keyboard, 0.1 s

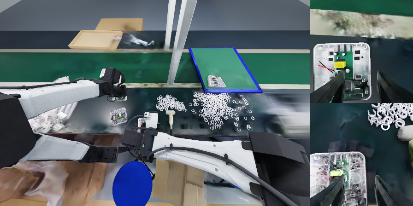R -20 507 97, 2 83 56, 100 -1 -2, 45. L -231 509 322, -4 88 46, 100 0 9, 47. Camera 562, -1 91 42, 100 1 0

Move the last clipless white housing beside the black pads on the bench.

R> d2 f1 s1 x17 L> d3 f2 w1 x19
